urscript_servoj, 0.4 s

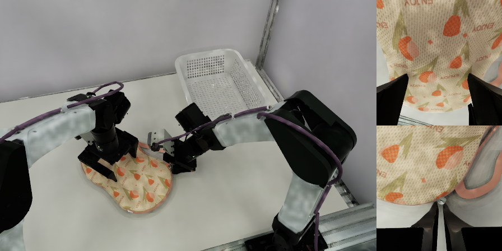R joints 28 98 49 -11 -30 -40, 281 -74 25, 15 65 -74, 97 -23 -1, 10. L joints -35 116 90 -61 -8 -80, 314 74 59, 12 8 -99, 71 -70 3, 85. Camera -122 -15 724, 62 -16 -77, -26 -97 0
servoj([0.4939, 1.7074, 0.8572, -0.1924, -0.5220, -0.6917]) # right
rq_move(225) # right
servoj([-0.6080, 2.0216, 1.5650, -1.0591, -0.1377, -1.3938]) # left
rq_move(0) # left

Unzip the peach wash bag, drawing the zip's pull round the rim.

servoj([0.4874, 1.7225, 0.8698, -0.1895, -0.5387, -0.6949]) # right
rq_move(255) # right
servoj([-0.6028, 2.0519, 1.5932, -1.0903, -0.1673, -1.3874]) # left
